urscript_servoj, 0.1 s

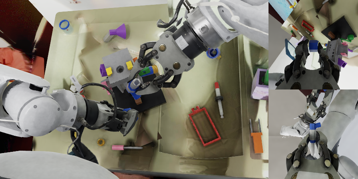R joints 15 -36 -19 -100 94 53 62, 285 -69 348, -50 78 -37, -67 -62 -41, 19. L joints -17 -59 33 -130 132 -36 1, 259 -14 185, 15 -49 -86, 50 79 -36, 27. Camera 105 -205 847, 31 25 -92, 11 -97 -23
servoj([0.2649, -0.6278, -0.3385, -1.7418, 1.6489, 0.9248, 1.0762]) # right
rq_move(214) # right
servoj([-0.2904, -1.0331, 0.5837, -2.2637, 2.3016, -0.6348, 0.0233]) # left
rq_move(198) # left

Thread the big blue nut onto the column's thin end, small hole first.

servoj([0.2604, -0.6263, -0.3484, -1.7387, 1.6363, 0.9291, 1.0571]) # right
rq_move(255) # right
servoj([-0.2488, -1.1108, 0.5952, -2.2156, 2.2962, -0.6792, 0.0047]) # left
rq_move(255) # left
